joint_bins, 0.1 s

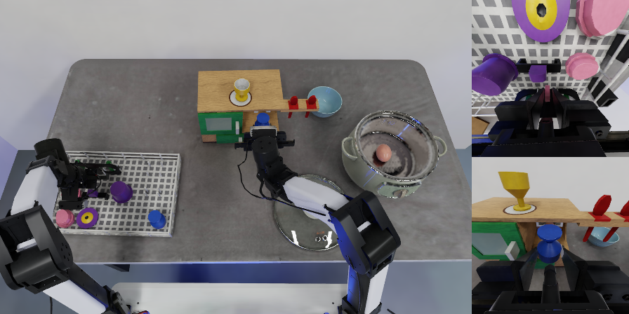R joints 34 112 67 25 29 11, 499 -77 130, 94 3 -34, 3 -100 0, 44. L joints 24 103 69 -36 9 -156, 370 439 46, 33 0 -94, 2 100 1, 17. Camera -4 8 915, 46 -1 -89, 0 -100 1

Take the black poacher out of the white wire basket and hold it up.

128 128 128 128 128 128 0 128 128 128 128 128 128 0
